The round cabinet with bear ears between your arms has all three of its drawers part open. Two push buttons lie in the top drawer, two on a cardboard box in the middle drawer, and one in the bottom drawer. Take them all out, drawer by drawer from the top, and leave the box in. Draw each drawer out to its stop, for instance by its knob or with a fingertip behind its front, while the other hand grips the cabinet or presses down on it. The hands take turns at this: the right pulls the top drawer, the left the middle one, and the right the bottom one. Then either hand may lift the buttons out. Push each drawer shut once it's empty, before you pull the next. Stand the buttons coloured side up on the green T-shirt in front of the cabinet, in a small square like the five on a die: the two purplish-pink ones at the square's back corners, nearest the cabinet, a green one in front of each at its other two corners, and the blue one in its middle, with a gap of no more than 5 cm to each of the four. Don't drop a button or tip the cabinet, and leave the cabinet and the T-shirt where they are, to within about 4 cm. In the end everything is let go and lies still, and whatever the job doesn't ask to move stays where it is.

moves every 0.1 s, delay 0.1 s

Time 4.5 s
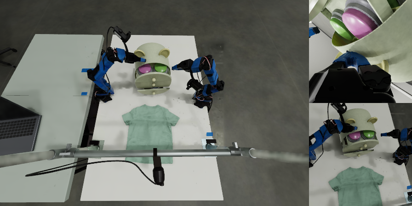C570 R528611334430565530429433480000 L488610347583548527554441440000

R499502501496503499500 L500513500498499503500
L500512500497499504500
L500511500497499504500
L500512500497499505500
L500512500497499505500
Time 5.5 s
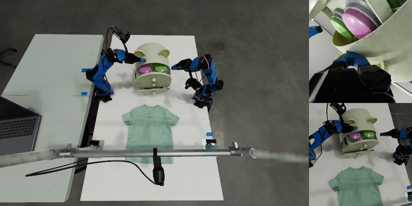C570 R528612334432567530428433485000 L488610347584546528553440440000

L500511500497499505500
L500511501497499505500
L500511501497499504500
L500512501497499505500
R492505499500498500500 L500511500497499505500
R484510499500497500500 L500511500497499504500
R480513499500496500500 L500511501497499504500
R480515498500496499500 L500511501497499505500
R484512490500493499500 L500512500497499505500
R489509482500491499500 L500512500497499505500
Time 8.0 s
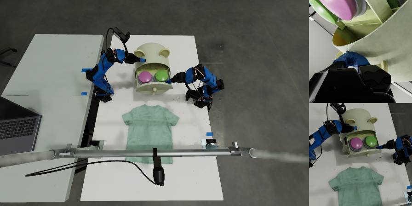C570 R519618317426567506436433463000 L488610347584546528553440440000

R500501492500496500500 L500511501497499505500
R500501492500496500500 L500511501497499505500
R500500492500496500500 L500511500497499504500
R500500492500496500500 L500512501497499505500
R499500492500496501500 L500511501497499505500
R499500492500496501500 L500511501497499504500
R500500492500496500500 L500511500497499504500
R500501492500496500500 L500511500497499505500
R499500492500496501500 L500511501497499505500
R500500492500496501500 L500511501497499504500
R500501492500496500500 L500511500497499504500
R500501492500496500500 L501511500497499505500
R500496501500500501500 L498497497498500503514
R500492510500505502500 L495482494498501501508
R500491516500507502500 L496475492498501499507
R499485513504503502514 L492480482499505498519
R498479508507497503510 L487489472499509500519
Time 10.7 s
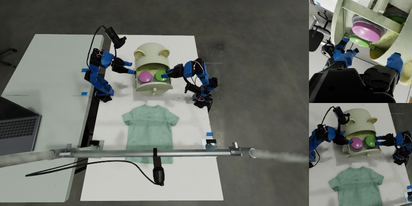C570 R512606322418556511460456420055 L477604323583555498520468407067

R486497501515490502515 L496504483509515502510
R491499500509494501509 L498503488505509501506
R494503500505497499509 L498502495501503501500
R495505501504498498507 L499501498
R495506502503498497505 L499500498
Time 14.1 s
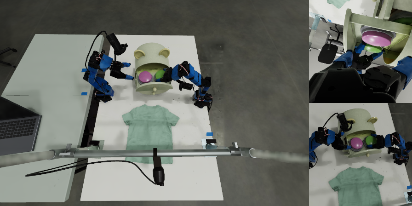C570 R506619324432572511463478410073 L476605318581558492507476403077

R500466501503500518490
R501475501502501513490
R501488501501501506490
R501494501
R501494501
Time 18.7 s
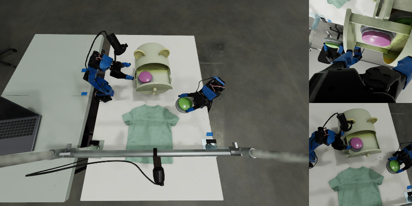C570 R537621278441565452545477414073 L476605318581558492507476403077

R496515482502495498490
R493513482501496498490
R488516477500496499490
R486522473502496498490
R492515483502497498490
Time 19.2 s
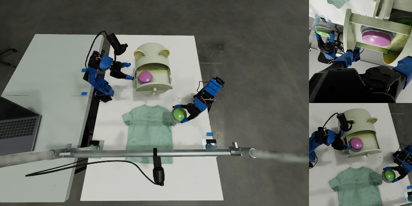C570 R532632268448570450550478416073 L476605318581558492507476403077

R491513482501497498490
R487514476500497500490
R485519472501496499490
R491511481
R491510481500498500490
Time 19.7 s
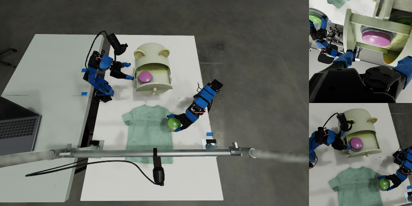C570 R527641259453574452553479417073 L476605318581558492507476403077

R487513475500498500490
R485517471501497499490
R490512481
R489511482
R485514477499499500490
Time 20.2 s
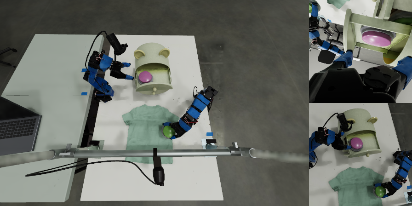C570 R521649249455576452554480418074 L476605318581558492507476403077

R484516477
R484520483500500500490
R482525487500501500490
R488515492
R496511497
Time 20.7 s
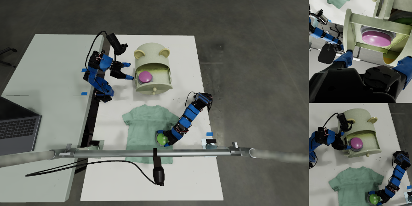C570 R513660241456575452555480419074 L476605318581558492507476403077

R499511499
R499508499500500500517
R500501500500500500517
R499498499499500501515
hold
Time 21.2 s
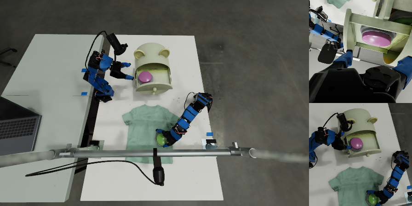C570 R513662240455574451555480419089 L476605318581558492507476403077

hold
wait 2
R502494499 L515499499500500497500
R504488499 L528499499500500495500
R504486499500499500500 L532502499500499497500
R503486498 L527502499500499497500
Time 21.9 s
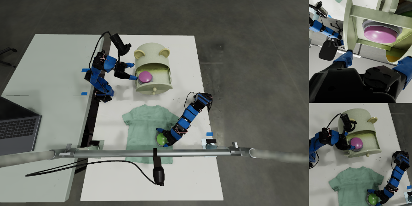C570 R513659240455574450555480419089 L484605317584554491506476403077

R502492499 L515500500
R503489499 L510506502500499502500
R505487500500499500500 L510508503500498503500
R506486501 L511510503500498504500
R505489501 L509507503500499503500
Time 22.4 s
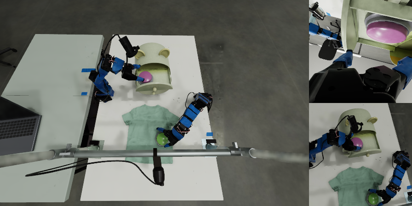C570 R514654240454573450556479419089 L489606317584554491506476403077

R505492501 L508506503
R505494500 L507507503500499502500
R505494500 L507507503500499503500
R504493500 L507508503500498504500
R503494500 L506507504500498503500
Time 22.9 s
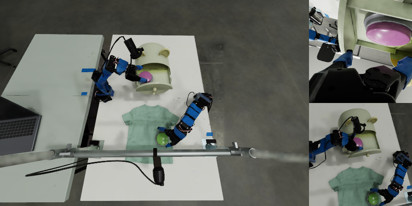C570 R515650241455574450556480420089 L492609317582556492507476403077

R503497500 L503504504
R502497499 L502503503
R501498499 L502502502
L502502502
R502500499 L502502503
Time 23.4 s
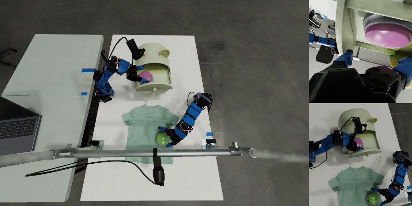C570 R516649241455573449556479420089 L493609317582557492508476403077

R502499499 L501502503
L501503502
R502500498 L502503502
L502502503
L501502503
L501503502
L501502502
L501501503
L501501503
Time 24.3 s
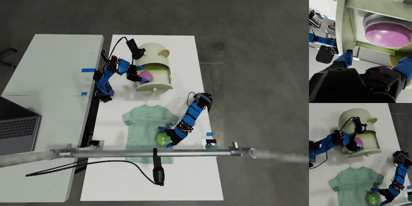C570 R516649241455574449557480420089 L493609317582557493508476403077

L502501502
L502501502
R501494514498505499487 L502509505501498504500
R503488528495511497487 L503515507501497508500
R503488528495511497490 L503514507500497507500
R501487530494512498485 L502515506500498508500
R501487533493515498486 L500515506501498508500
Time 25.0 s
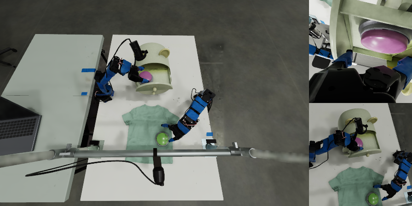C570 R520645250454574452546474415073 L493612319578562494511477403077

R500489528494512498491 L500514506501498508500
R501489527495512499486 L500514505500498508500
R502489532494515497487 L501515505500498508500
R501490525495512499491 L501512504500499506500
R501491526495512499487 L501511503500499504500
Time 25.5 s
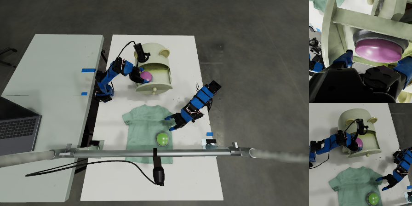C570 R521639264445570455527464411052 L493618320572570496515479403077

R502490532494516497488 L501511503500499503500
R501492524495512498492 L500506503
R502493523495512499487 L500502502500499500468
R503492529495515498489 L500501502500499500468
R502493523496511498492 L500501502500499500470
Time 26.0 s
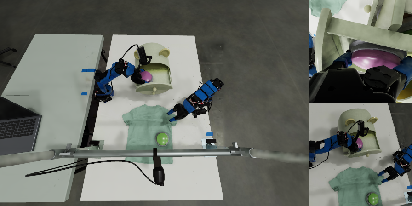C570 R522634276438568461507455411032 L493621320569573496516480403077

R501494519496511499488 L501492502500499496470
R502496521496512498490 L501485503500499492470
R502495521496512498493 L501483502500499491490
R501498514498508499500 L500485502500499492490
R501498512498506499490 L500483502500499492490
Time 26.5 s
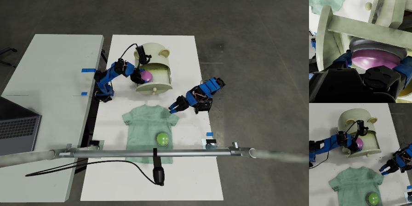C570 R523631284433567467492450414021 L493619320572569496515479403077

R501498512498507499490 L500484502500499492490
R501499511498507499493 L501486503500499493490
R501499510498506499500 L500490503500499495490
R501500510498506499500 L500489503500499494490
R501499510498506499500 L500490503500499495490
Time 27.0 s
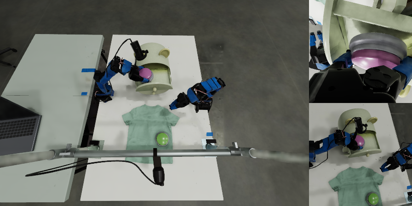C570 R523629288431566471485447417012 L493614320577563496513477403077

R501500509499506498500 L500489503500499494490
R501500507499504499500 L500490503500499495490
R500500505499503500500 L500493503500499496490
R500500503 L500494503500499497490
R500501502 L500495503
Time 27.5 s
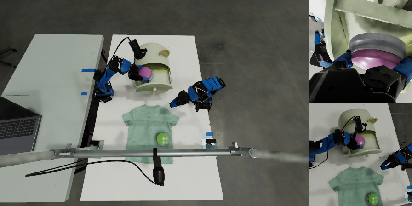C570 R524629290430566473481446418012 L493612320579561496513477404077

R500501502 L500495503
R500501502 L500496503
R500501502 L500497503
R500501502 L501498503
R500501502 L501499503
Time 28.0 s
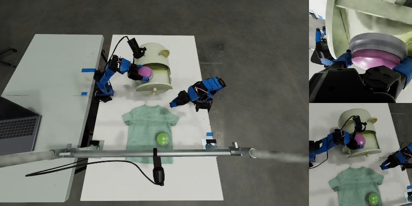C570 R524629290430566473481446418012 L493611320581559496512477404077

R500502502 L501499503
R500501502 L500498503
R500501502 L500498503
R500501502 L501498503
R500501502 L501498503
R500501502 L500498503
R500501502 L500498503
R500501502 L486495501500500498490
R500502502 L472492499500501496490
L464486498499501493490
L477489499499501494490
L478491495500503496490
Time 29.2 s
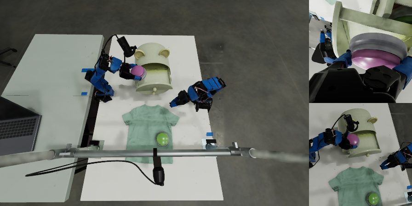C570 R524629291430566473480446418012 L482608321583556495511476404077

L471491492500505497490
L465489490500507496490
L479492494500504496490
L483498486500509499490
L480503476501515502490
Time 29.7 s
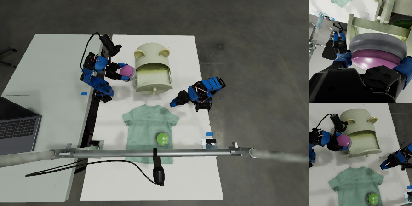C570 R524629291430566474480446418012 L471606316583555486500476403077

L484500483500511500490
L490502483500511501490
L490506476501515503490
L491507470502519505490
L494508469503518505490
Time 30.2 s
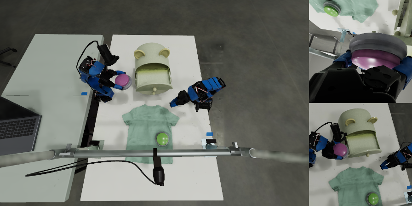C570 R524629291430566474480446418012 L464608303573559466475477406077

L499511467504517506490
L502513465505516507490
L503509475503510505490
L504511478502508503490
L505516475502509502490
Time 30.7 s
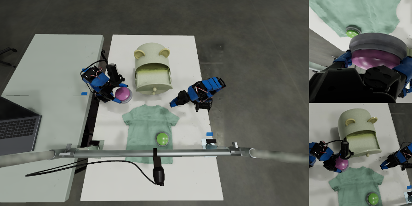C570 R524629291430566474480446418012 L463614290558567455456479412077

L505522472504509504490
R495496506498505500500 L508529480504504504490
R491492511496510499500 L511531488
R488489514495512500500 L512534493501499501490
R492494509498507499500 L507519496
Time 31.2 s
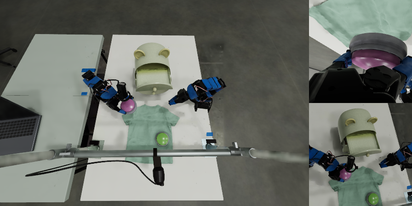C570 R521627295427565478471442424012 L467630280550574455451481415077

R493494509498507499495 L509517497500498500490
R490491512496510499495 L515525496499497499490
R488489515495512500500 L517534497501496501490
R492494509497507500500 L511522500501497501490
R492495510497508499494 L509521500
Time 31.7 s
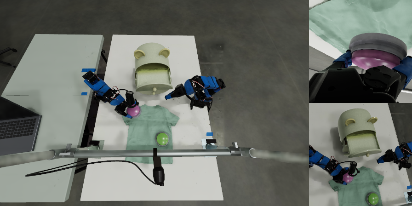C570 R517623300425564486460438433005 L472642278550575457453482414077

R490492515496511499494 L511528499499497499490
R488490518496512500500 L511534501500497501490
R491494526497514500500 L507534502
R494497534499516500500 L504532502
R497499525499511499500 L502523502
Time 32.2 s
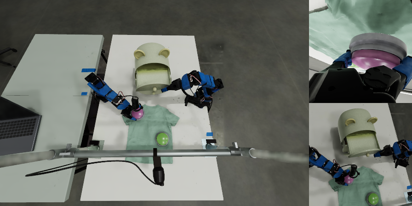C570 R513620310423564498447434446000 L476656277553572456454481413077

R497499529500512500500 L501516502
R497500535500515500500 L502515501
R498500530500512500500 L502511502
R498500530500512500500 L502505502501499500517
R497499535500514500500 L503501501500499500517
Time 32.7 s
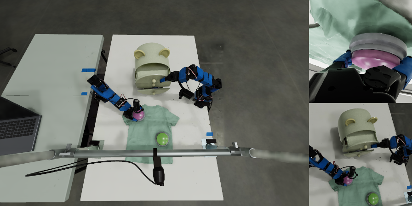C570 R512620323424564513437435458000 L475663278552574457454481413077

R498500529500512500500 L503500501500499500515
R498500525500510500500 L502488497499500499500
R498500525500509500500 L501480495499501499500
R499500521500508500500 L502481495
R500500513500505500500 L502484496499501499500
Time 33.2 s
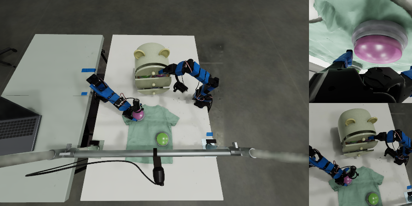C570 R511619335427564525432434469000 L476658277552573457454481413092

R500500509500503500500 L501486496
R500500509 L501485495
R500500508500503499500 L501487496
R500500507 L501489497
R500500507 L501491498500501499500
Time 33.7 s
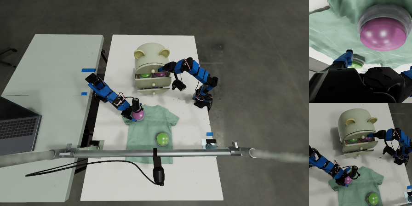C570 R511619338428564527430434471000 L476653276551574456453481414092

R500500507500502500500 L501491498
R500500506 L501490497
R500500506 L501492497
R500500505 L501495498
R500500505 L501498499
